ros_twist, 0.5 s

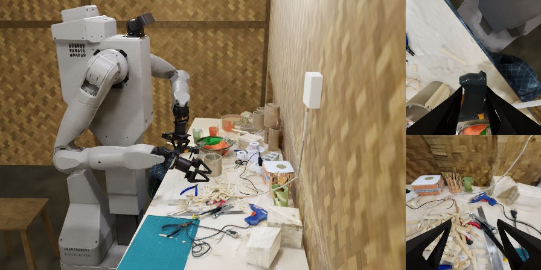R 449 -260 150, 93 -3 -37, -2 -100 4, 89. L 267 100 114, -5 -7 -100, -74 67 -1, 42. Camera 582 -1752 883, -10 93 -34, 99 10 0

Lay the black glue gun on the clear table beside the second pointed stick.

right_twist: {linear: {x: 0.000, y: 0.000, z: 0.000}, angular: {x: 0.00, y: 0.00, z: 0.00}}
right_gripper: {position: 0.089}
left_twist: {linear: {x: -0.013, y: 0.008, z: -0.100}, angular: {x: 0.01, y: 0.02, z: 0.00}}
left_gripper: {position: 0.000}
